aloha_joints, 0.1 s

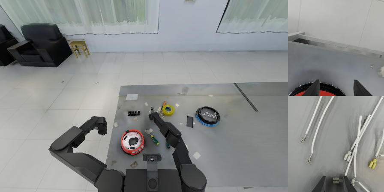R joints -61 -2 66 -28 -60 -16 49, 666 -39 13, 43 9 -90, 21 -98 0, 20. L joints 102 -64 -116 88 -107 54 73, 392 414 191, -3 17 -98, 98 20 1, 39. Camera -91 21 1158, 69 3 -72, 2 -100 -2
[1.772, -1.124, -2.022, 1.532, -1.866, 0.938, 1.272, 0.39, -1.068, -0.032, 1.160, -0.494, -1.044, -0.284, 0.850, 0.20]

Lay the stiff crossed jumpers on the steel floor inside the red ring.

[1.762, -1.122, -2.023, 1.522, -1.868, 0.937, 1.271, 0.40, -1.069, -0.037, 1.162, -0.483, -1.041, -0.288, 0.844, 0.14]
